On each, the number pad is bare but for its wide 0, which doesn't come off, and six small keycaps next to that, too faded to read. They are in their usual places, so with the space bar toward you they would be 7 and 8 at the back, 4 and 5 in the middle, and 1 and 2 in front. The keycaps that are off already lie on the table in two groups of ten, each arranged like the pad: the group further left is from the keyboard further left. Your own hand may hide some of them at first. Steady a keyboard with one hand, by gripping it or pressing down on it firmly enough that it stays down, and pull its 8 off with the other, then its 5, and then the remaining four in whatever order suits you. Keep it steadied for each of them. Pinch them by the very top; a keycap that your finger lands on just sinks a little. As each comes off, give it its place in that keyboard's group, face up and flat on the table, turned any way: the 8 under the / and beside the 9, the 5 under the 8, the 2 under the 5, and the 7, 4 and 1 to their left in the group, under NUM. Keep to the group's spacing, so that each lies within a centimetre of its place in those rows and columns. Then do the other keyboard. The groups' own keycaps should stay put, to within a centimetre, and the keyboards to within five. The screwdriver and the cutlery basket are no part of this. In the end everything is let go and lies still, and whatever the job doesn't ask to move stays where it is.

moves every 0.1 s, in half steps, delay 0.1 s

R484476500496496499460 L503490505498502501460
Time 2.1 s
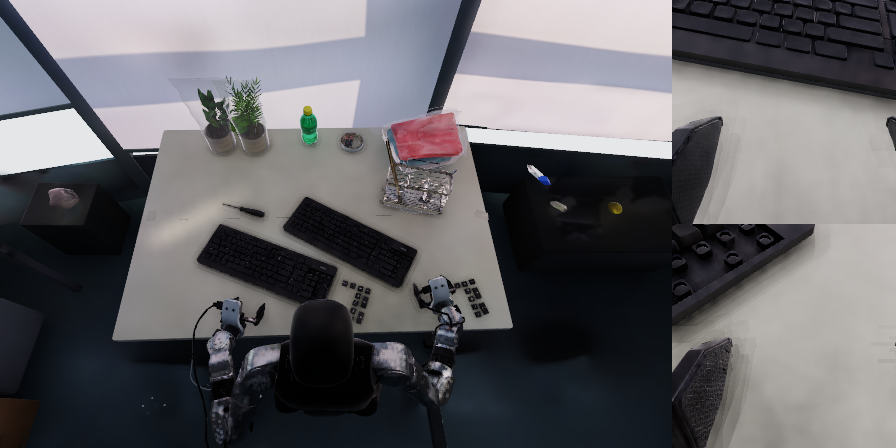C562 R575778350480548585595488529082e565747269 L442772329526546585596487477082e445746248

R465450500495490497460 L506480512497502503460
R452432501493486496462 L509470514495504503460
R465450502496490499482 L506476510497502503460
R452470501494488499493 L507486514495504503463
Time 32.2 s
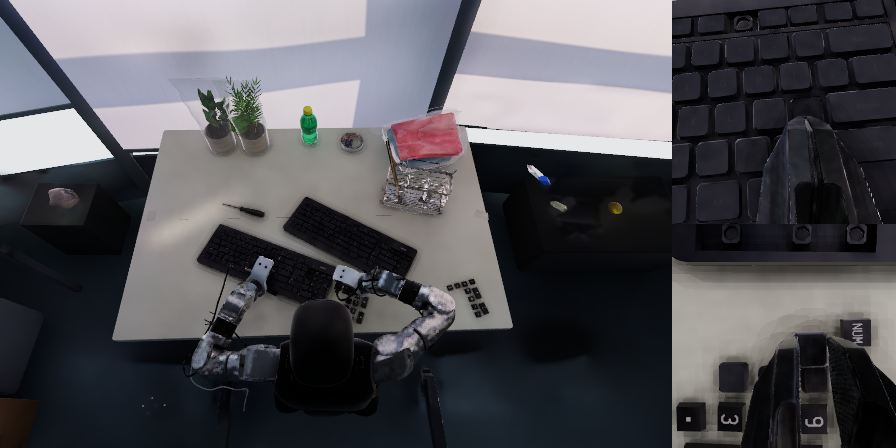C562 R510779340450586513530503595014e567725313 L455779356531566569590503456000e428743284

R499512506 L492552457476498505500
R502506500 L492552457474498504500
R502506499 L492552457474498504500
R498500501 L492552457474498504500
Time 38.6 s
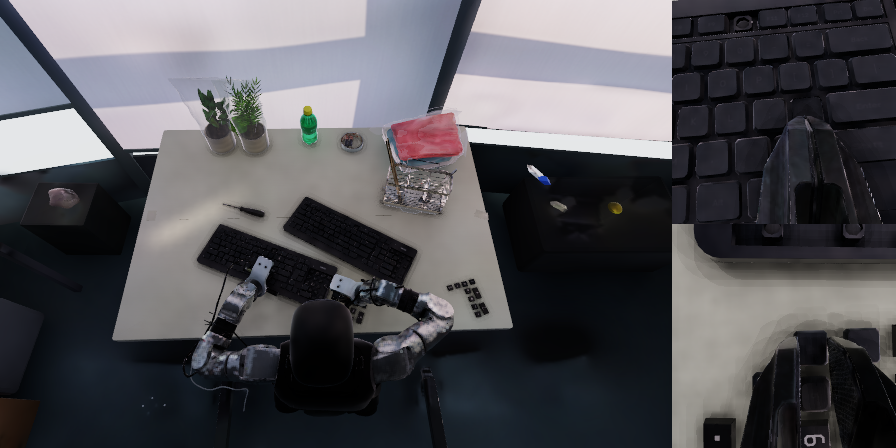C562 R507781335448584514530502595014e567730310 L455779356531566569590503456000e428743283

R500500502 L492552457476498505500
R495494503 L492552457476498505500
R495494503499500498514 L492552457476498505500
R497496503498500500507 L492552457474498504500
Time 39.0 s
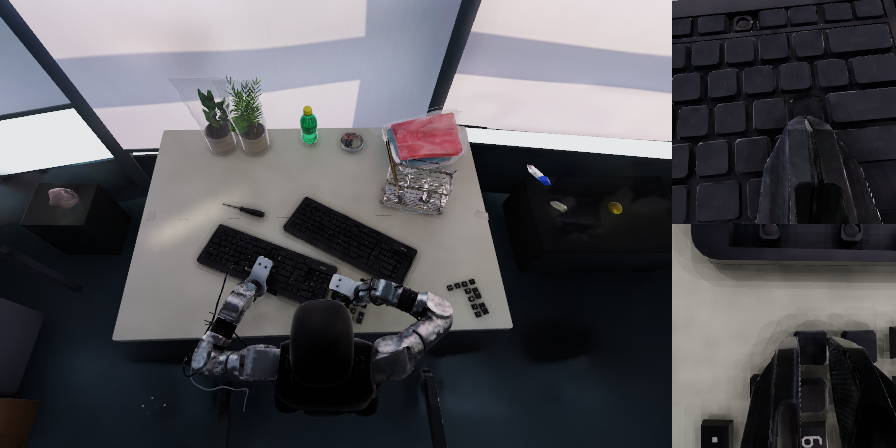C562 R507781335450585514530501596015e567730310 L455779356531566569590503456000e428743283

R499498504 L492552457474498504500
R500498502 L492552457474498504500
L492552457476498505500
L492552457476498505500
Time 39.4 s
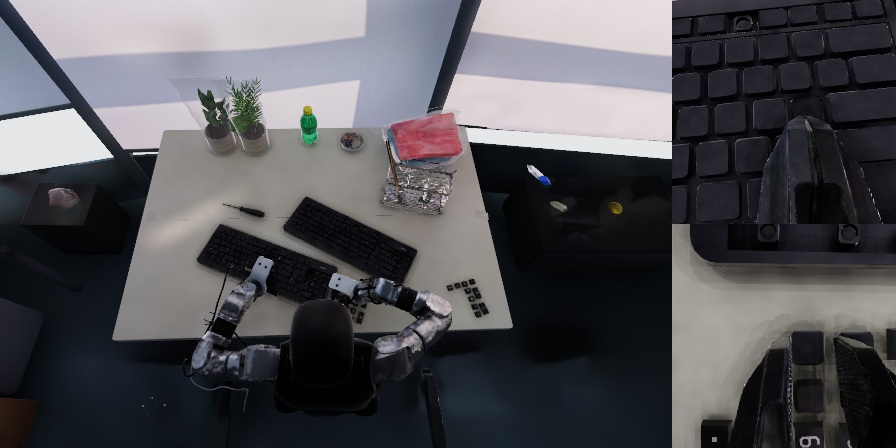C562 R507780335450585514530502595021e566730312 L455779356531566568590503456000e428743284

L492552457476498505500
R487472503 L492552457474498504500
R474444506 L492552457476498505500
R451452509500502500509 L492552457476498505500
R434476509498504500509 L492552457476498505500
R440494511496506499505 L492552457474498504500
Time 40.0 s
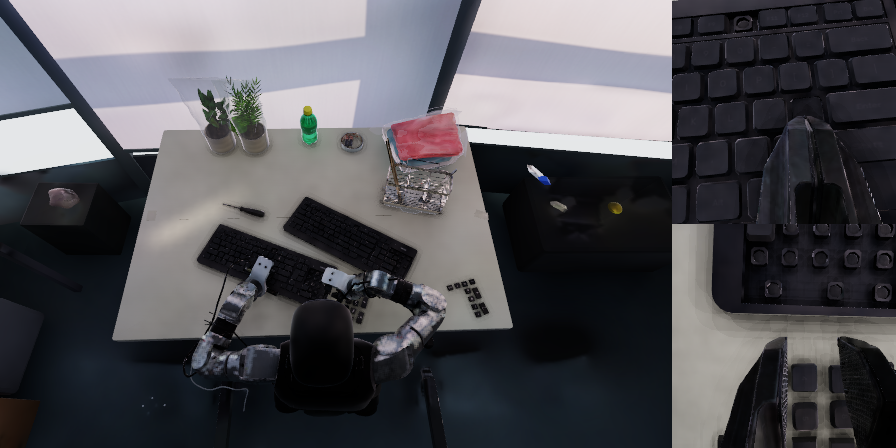C562 R500773337449584515529501596027e561729316 L455779356531566569590503456000e428743283

R444500520499508496500 L492552457474498504500
R442502521501506496500 L492552457474498504500
R440502519 L492552457476498505500
R455508518499506496500 L492552457476498505500
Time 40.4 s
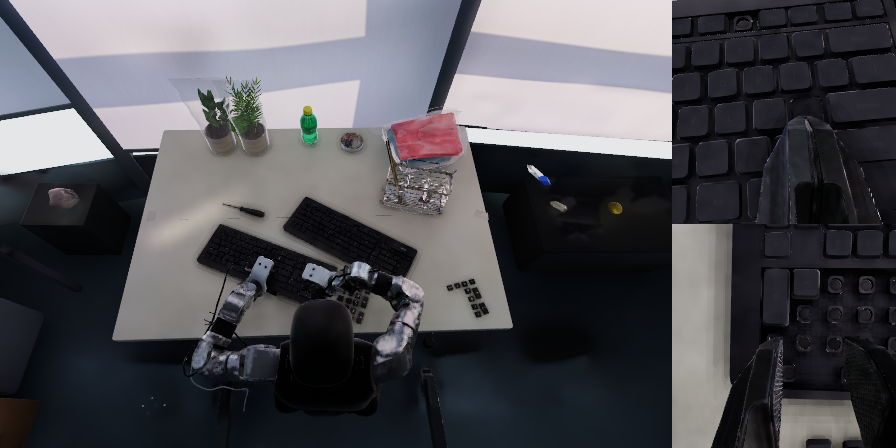C562 R487772340449584515531502595029e549732322 L455779356531566568590503456000e428743283

R461510516499506498500 L492552457476498505500
R468510513e467490511 L492552457474498504500
R473508512e475488511 L492552457474498504500
R484506509 L492552457474498504500
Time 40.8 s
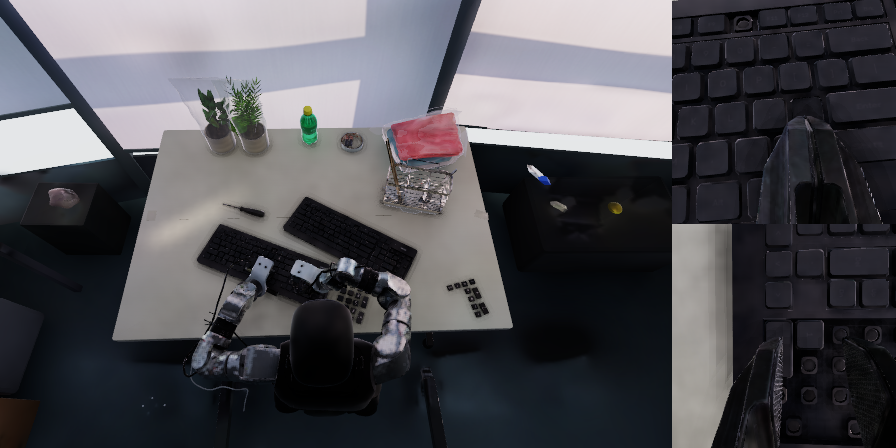C562 R480773342450585516534502594029e541732324 L455779356531566569590503456000e428743283

R492512500 L492552457476498505500
R500514500 L492552457476498505500
R500514500 L492552457476498505500
R502516500 L492552457474498504500
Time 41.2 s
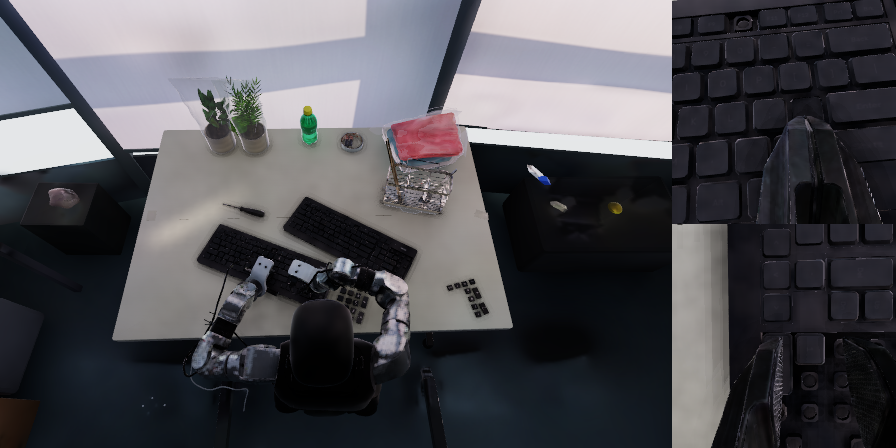C562 R479775342450585516534503594029e540731324 L455779356531566569590503456000e428743283

R502516500 L492552457474498504500
R504518501 L492552457474498504500
R502514500 L492552457476498505500
R501508502 L492552457476498505500
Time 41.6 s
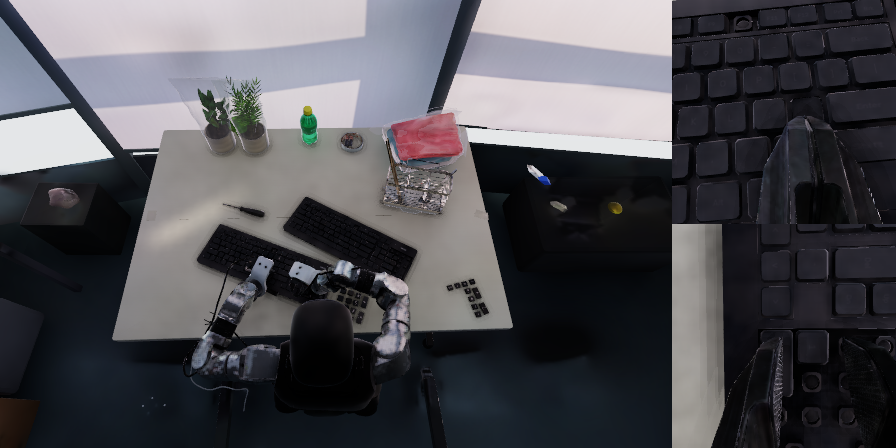C562 R479778342450585516534503594029e541733324 L455779356531566568590503456000e428743284

L492552457476498505500
L492552457474498504500
L492552457474498504500
L492552457474498504500
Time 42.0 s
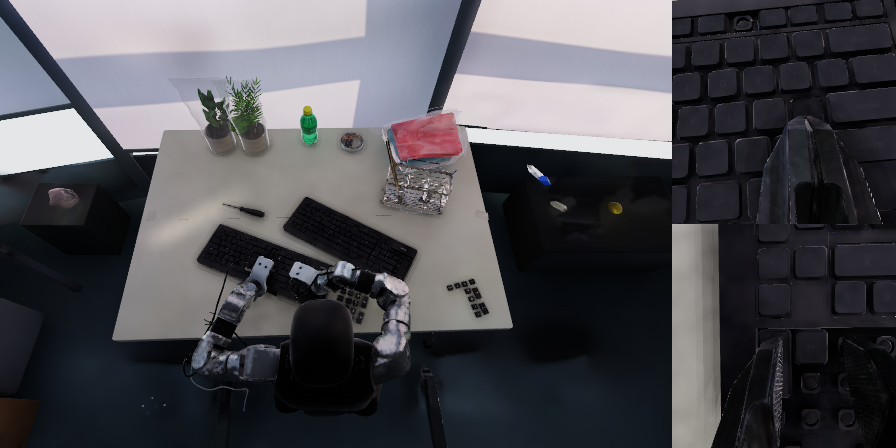C562 R479778342450585516534503594029e541733324 L455779356531566568590503456000e428743284

L492552457476498505500
L492552457476498505500
L492552457476498505500
R500500498500500498471 L492552457476498505500
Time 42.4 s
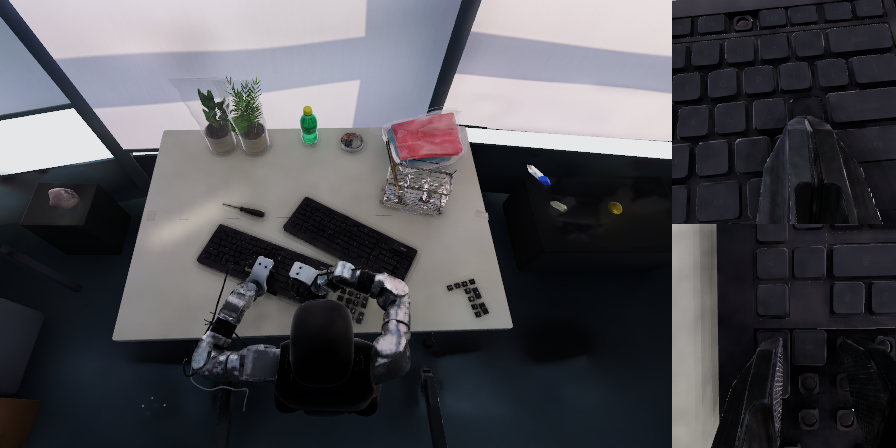C562 R479778342450585516534502594029e541733324 L455779356531566568590503456000e428743284

R500500498500502498471 L492552457476498505500
R498490500500502500485 L492552457474498504500
R495480503500502500487 L492552457474498504500
R497470503500500500487 L492552457474498504500
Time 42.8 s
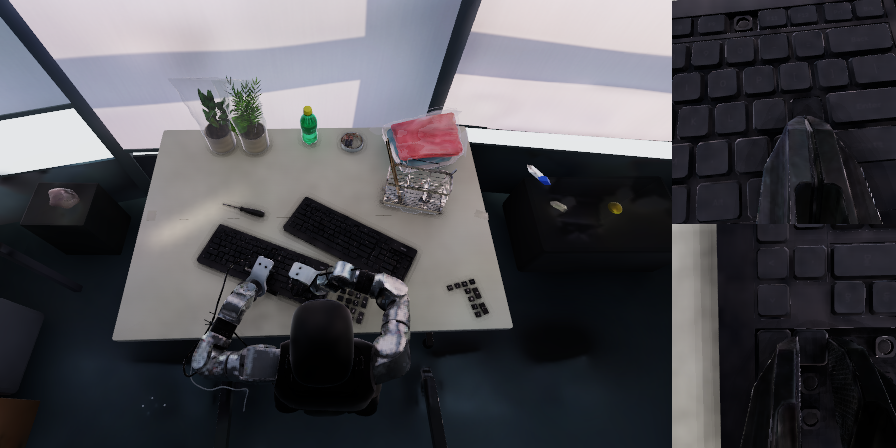C562 R479778342451585517535501594014e540733324 L455779356531566569590503456000e428743283

R498460501500500502487 L492552457476498505500
R526468487500498502490 L492552457476498505500
R550480471 L492552457476498505500
R544486471500494502490 L492552457476498505500
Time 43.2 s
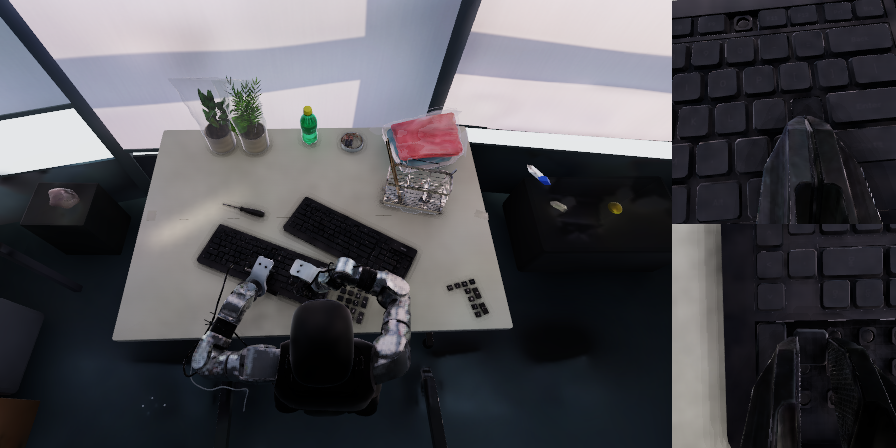C562 R482774342452586517535501593014e542731324 L455779356531566569590503456000e428743284

R541488464501492504490 L492552457474498504500
R552490463501492504490 L492552457474498504500
R561494461499494504490e570484473 L492552457474498504500
R555490459499492504490e569478469 L492552457476498505500
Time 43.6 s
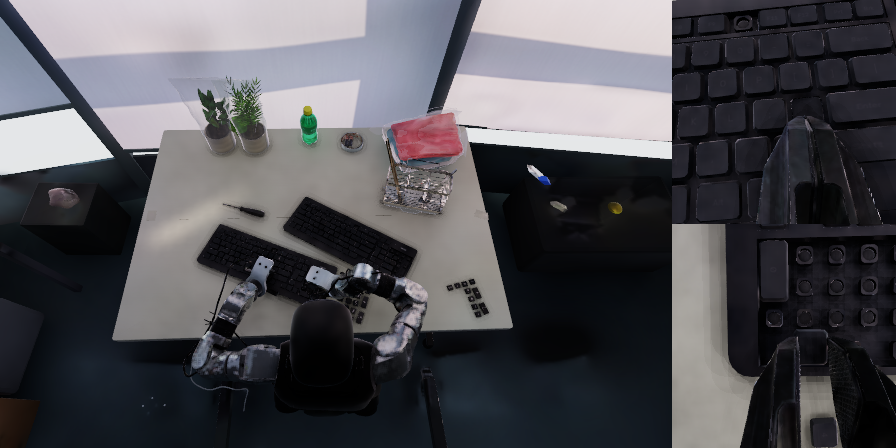C562 R494773337452586517534501594014e554732320 L455779356531566568590503456000e428743284

R556494455499492504490 L492552457476498505500
R554496453497492503490 L492552457476498505500
R533506473501494504490 L492552457475498502500
R511520486503496505490 L492552457475498502500
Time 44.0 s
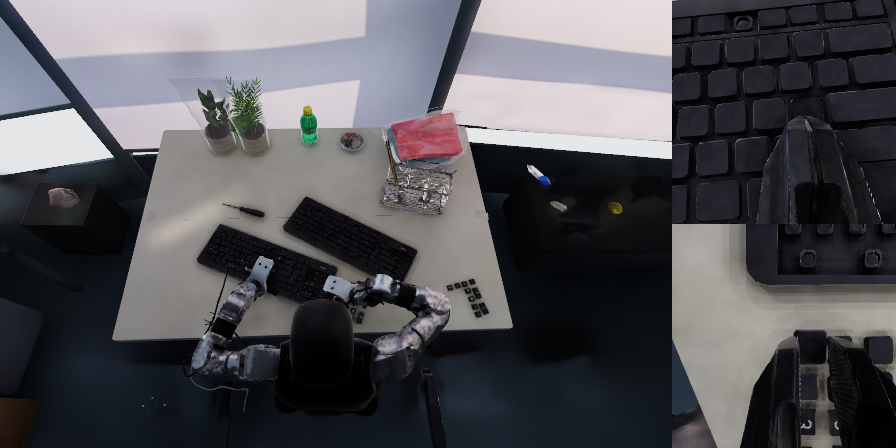C562 R505773330451586514531503595014e565728313 L455779356531566569590503456000e428743284

R501542496 L492552457476498505500
R502556499 L491552459476498505500
R501540502 L493528476476498505500
R500518502 L500504492474498504500
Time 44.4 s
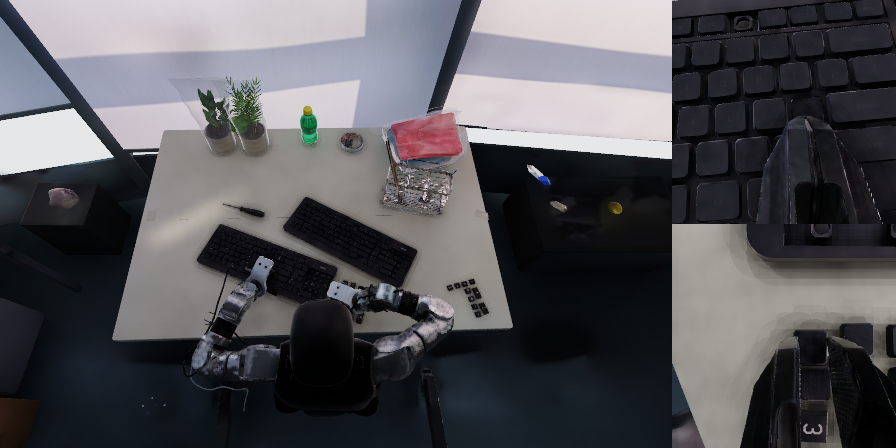C562 R506780329449585514530502595014e567731309 L455779356531566568590503456000e428743284

R500504500 L499498496477498503500
R500504498 L498482491485498501500
R500504498 L499460494494498499500
R496498499 L499466496
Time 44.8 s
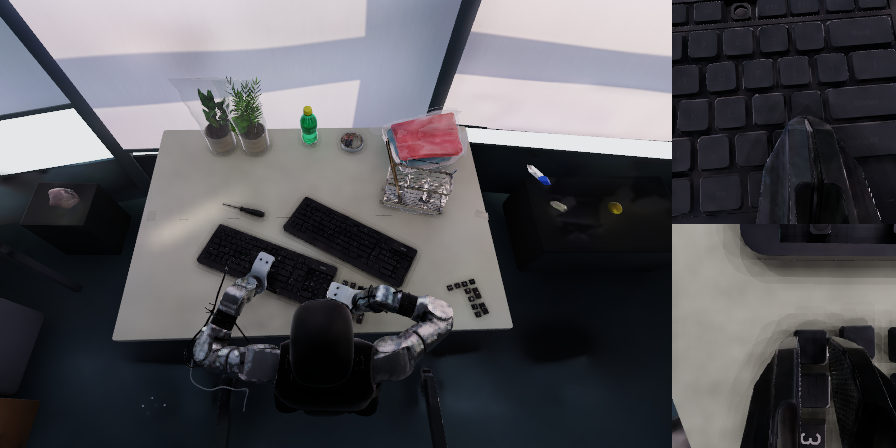C562 R506781329449585515530501595014e567731309 L455777355529574560590500457000e428742289

R494492501 L500480498
R496492501498500500514 L499496498
R496494501498500500507
R498496501
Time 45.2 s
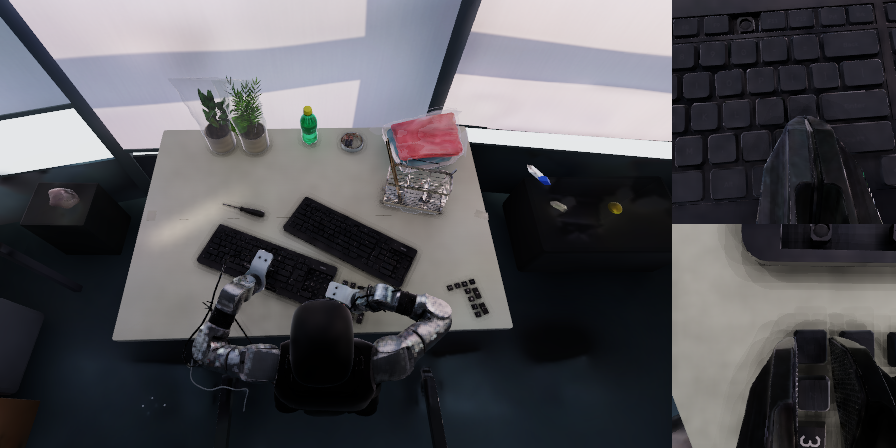C562 R505781329450585514530501595020e566731310 L455774355529575560590500457000e427741289

hold
hold
R500496502
hold
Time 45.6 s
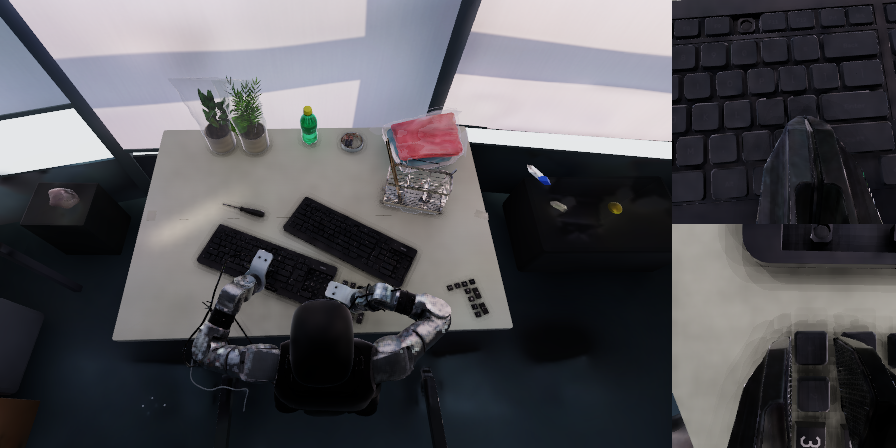C562 R505780329450586514530502596021e566731310 L455774355529575560590500457000e427741289

R504478501
R508458500
R519452496500500502509
R526460494500500502509
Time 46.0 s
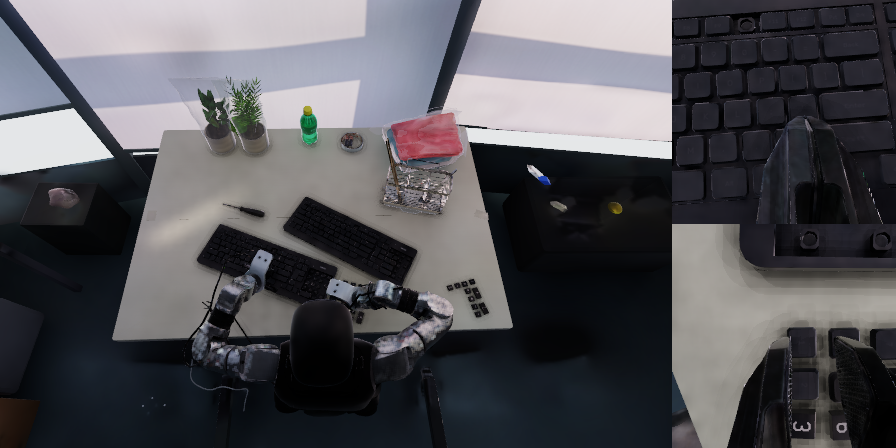C562 R506776330450585515530501595023e567729310 L455774354529575560590500457000e427741289

R526470494500498502505
R516476491
R514482495
R511486496
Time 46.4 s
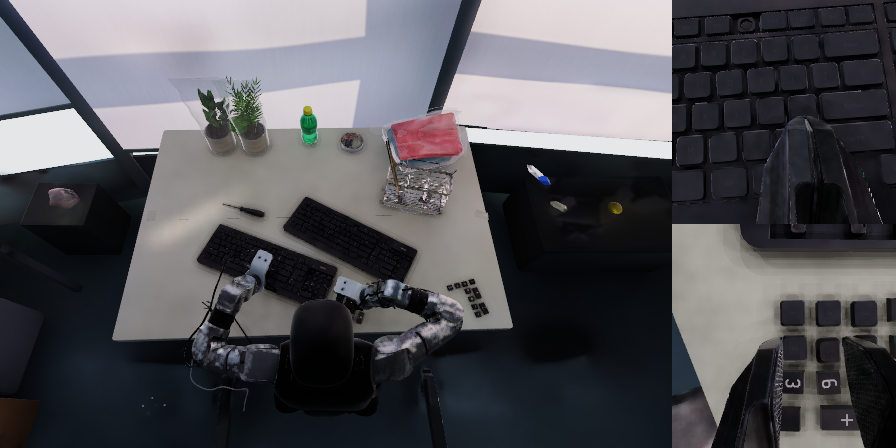C562 R511771330450585515530501595029e571724308 L455774354529575560590500457000e427741289

R513490497
R513492497
R513492497
R512490501
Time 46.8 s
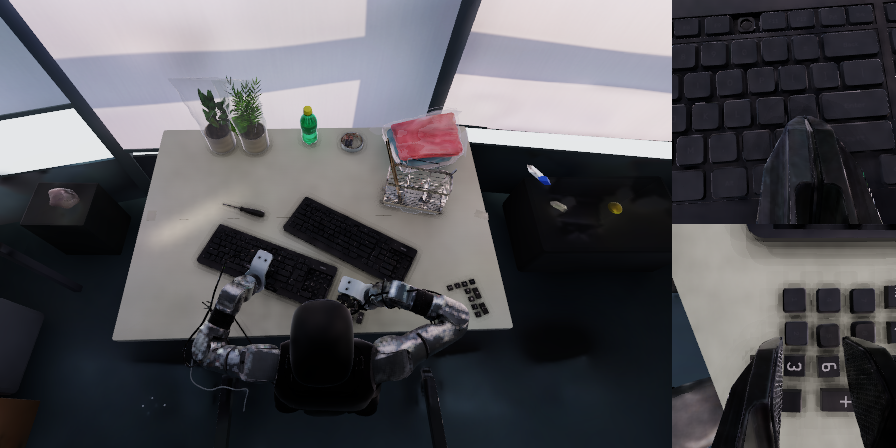C562 R514769329450585514530502595029e573721306 L455774354529575560590500457000e427741289

R508494500
R504498501
hold
hold
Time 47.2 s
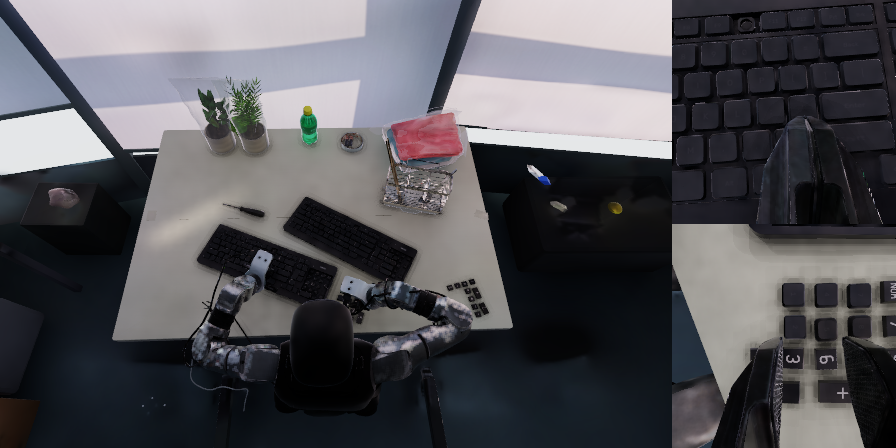C562 R515768329449585514530502596029e574719305 L455774354529575560590500457000e427741289

hold
hold
hold
hold
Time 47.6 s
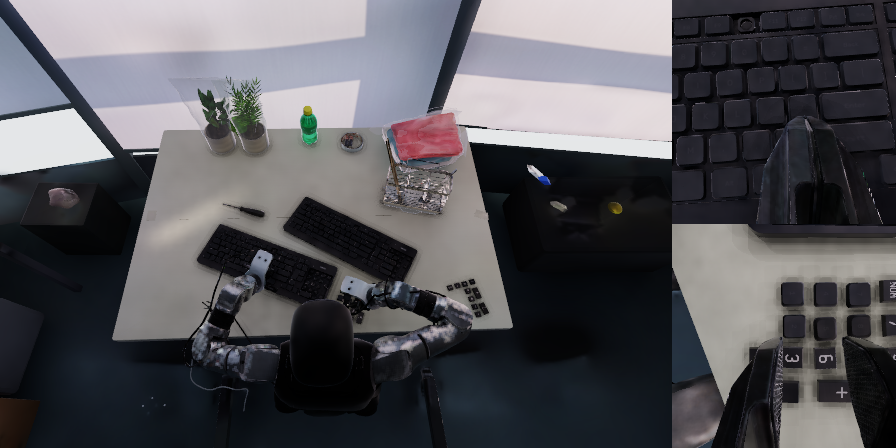C562 R515768329449585514530502595029e574719305 L455774354529575560590500457000e427741289

hold
R518498519500504500500 L526486510500504500500
R535496537 L551474518500508498500
R531496536500506500500 L548480513500508498500
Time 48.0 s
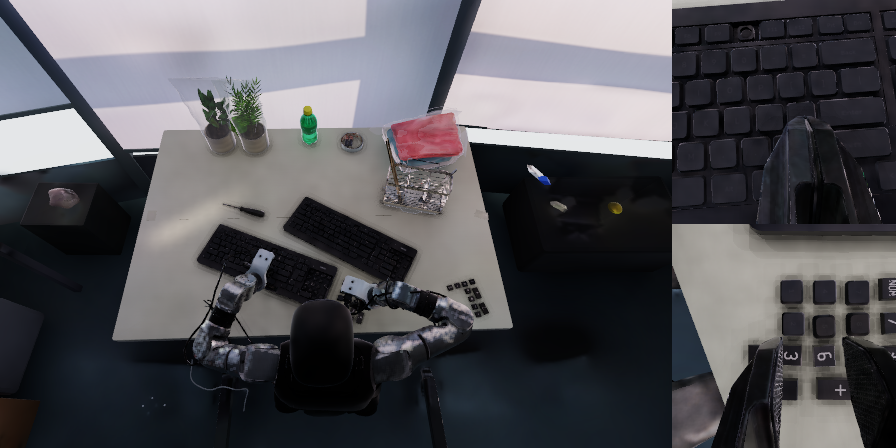C562 R516767330449585514530503595029e575719304 L457772356529574561590500456000e428741291

R532498540502506500500 L552498508496510499500
R539500544500506500500 L564500515498510500500
R549500555500508500500 L575498522500512500500
R550500557500508500500 L573506521498510501500e532500547
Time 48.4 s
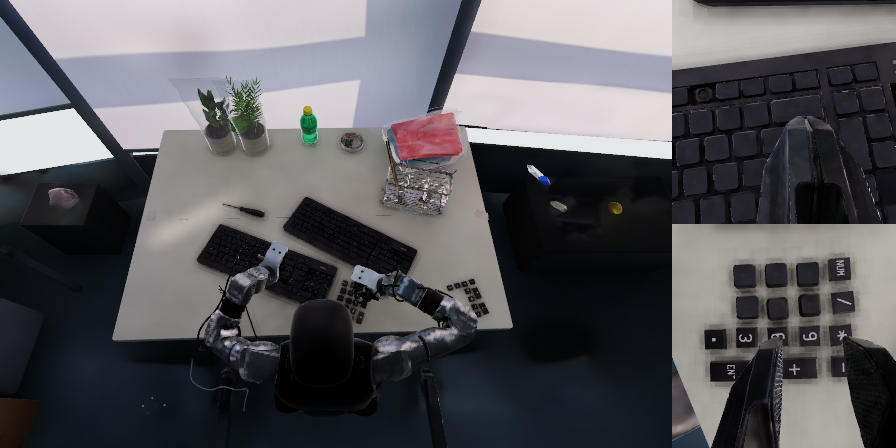C562 R523767337450585516533502594029e576716302 L468769360534572560587500451000e433743299

R554498560502508500500 L573508523500512502500e533496545
R555500562502508499500 L583508523499512498500
R541500544 L558510514499508498500
R539498546500506498500 L553506519500508500500
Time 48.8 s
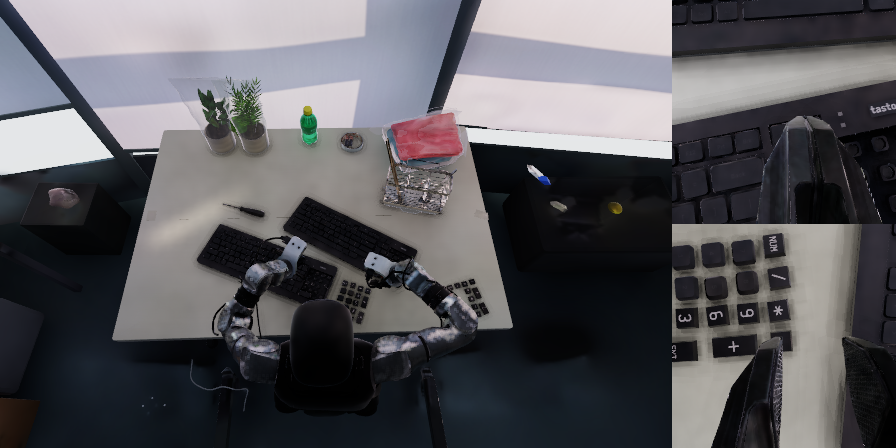C562 R532767347450585518538502593029e576716302 L481769364539572557584498445000e440743307

R542498549500506500500 L562504525502510500500
R555498562502508500500 L581502529504512501500
R541500543502506500500 L555506519501508502500
R539498542502506499500 L555506519501508502500
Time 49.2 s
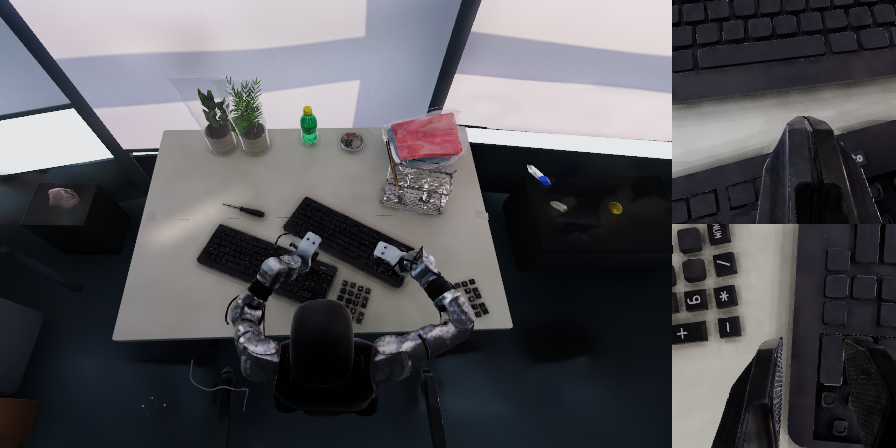C562 R539768355451585519541503591029e575717305 L492769368542571556581498441000e447742312

R538498542500506498500 L564502523502510500500
R547498554500508498500 L582500527504512499500
R536498537 L555502521504508501500
R530500530 L551504520504508501500
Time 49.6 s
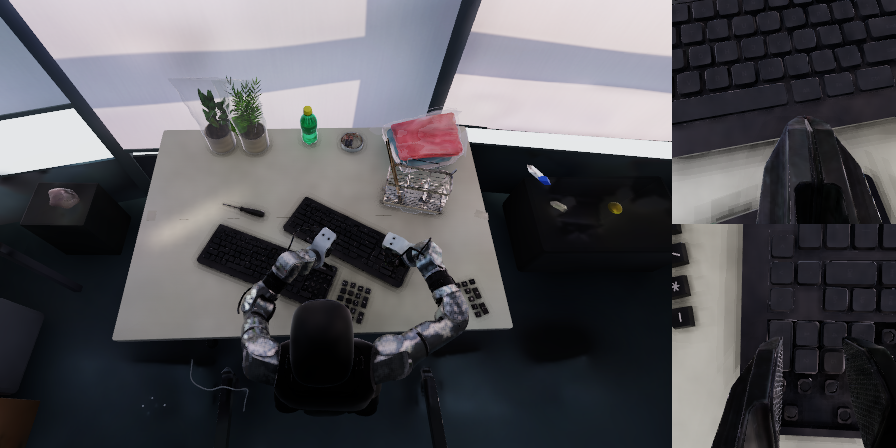C562 R545768362452585521544503590029e572718308 L502770371546570554578498437000e454740317

R524500522502504500500 L553502521504510501500
R521498525 L557502519504510501500
R520498521 L548502515501508502500
R512496517 L534500512501506502500
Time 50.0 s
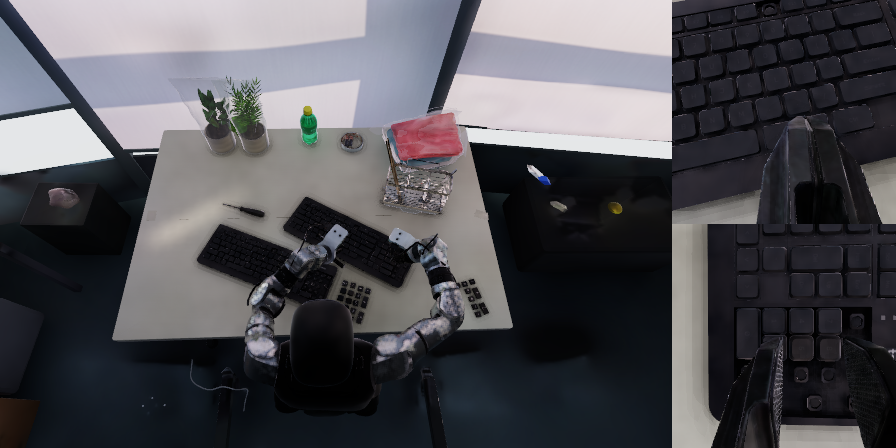C562 R549768366452585522545503589029e570719311 L511770375548570553575498434000e460738320

R508496510 L529502509504506501500
R503496507 L525506508504506501500
R499496504 L527504506504506501500
R499494504 L525502508503506503500
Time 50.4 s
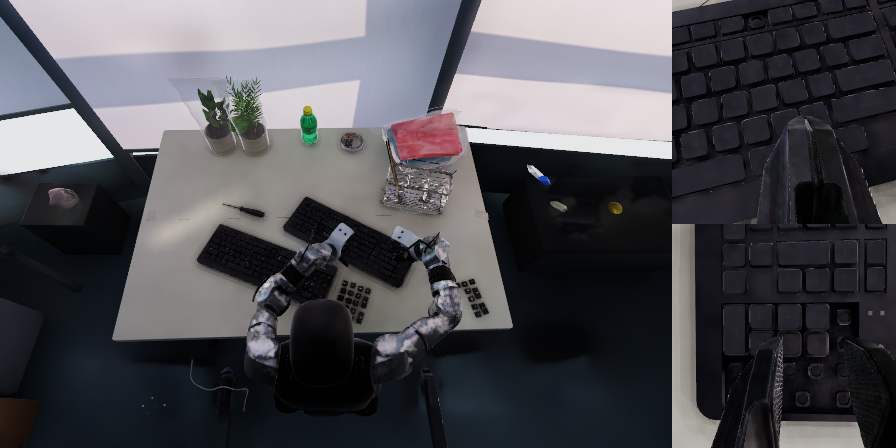C562 R550769367452585522545503589029e570719312 L514772376549570552574498433000e464737321

R497494503 L523500505504506501500
R499496504 L523502507506506501500
L523502505506506501500
L519498505505504503500
